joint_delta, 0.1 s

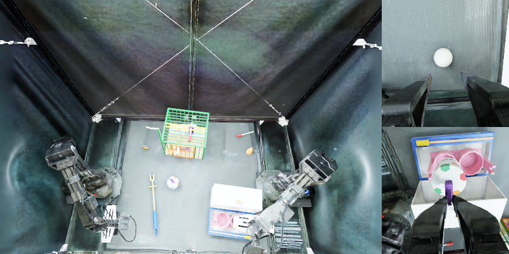R joints 39 -12 9 -1 92 -41, -183 -243 251, 1 0 -100, 14 99 0, 4. L joints -66 -20 51 18 53 -77, -185 333 82, 1 -27 -96, -100 0 0, 40. Camera -216 10 1234, 44 -1 -90, 1 -100 2

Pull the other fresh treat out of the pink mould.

R496522481500496483496 L500500500500500500518
